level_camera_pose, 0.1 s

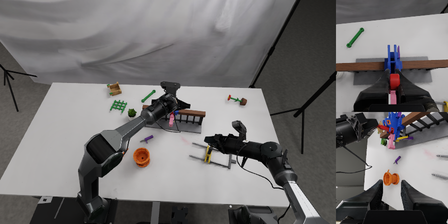R 163 669 328, -72 52 46, 59 81 1, 30. L 20 686 526, 11 79 60, 99 -1 -16, 9. Camera 910, 0 82 57, 100 0 0
R541667332428552546559581501030 L505672382511579560599499484009

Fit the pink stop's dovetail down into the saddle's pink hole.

R541667332428552546559581502030 L504676373508582557599501485000
